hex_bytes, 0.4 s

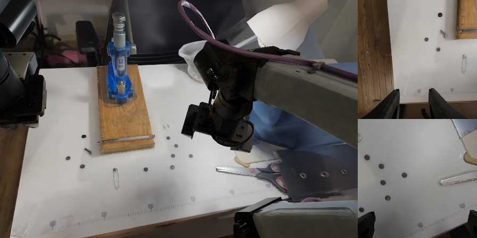R 137 438 340, 5 97 23, 97 1 -23, 89. L -215 356 280, -6 97 25, 97 0 22, 27. Camera 563, 10 74 66, 99 -14 0

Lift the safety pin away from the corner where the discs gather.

7DD9BC6D77B27BB9600017659B7965805754801B31
